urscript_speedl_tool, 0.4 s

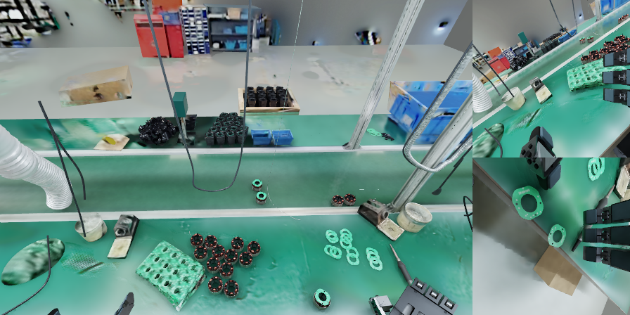R 481 784 215, 17 98 7, -99 17 -2, 72, tips -114 -55 138, -128 -135 138, -105 -157 138, -79 -174 131. L -408 675 176, -30 35 89, 95 3 31, 114, tips -111 41 144, -161 174 130, -136 197 130, -109 215 122. Base. Camera 816, 0 66 75, 100 0 0

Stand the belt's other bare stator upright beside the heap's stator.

speedl(in_tool([-0.021, -0.009, -0.052, 0.00, 0.00, 0.00]), a=5) # right
rq_move(95) # right
set_thumb([0.000, 0.000, 0.000]) # right
set_index([0.000, 0.000, 0.000]) # right
set_middle([0.000, 0.000, 0.000]) # right
set_ring([0.000, 0.000, 0.000]) # right
speedl(in_tool([0.000, 0.000, 0.000, 0.00, 0.00, 0.00]), a=5) # left
rq_move(0) # left
set_thumb([0.000, 0.000, 0.000]) # left
set_index([0.000, 0.000, 0.000]) # left
set_middle([0.000, 0.000, 0.000]) # left
set_ring([0.000, 0.000, 0.000]) # left
set_base([0.000, 0.000, 0.000])
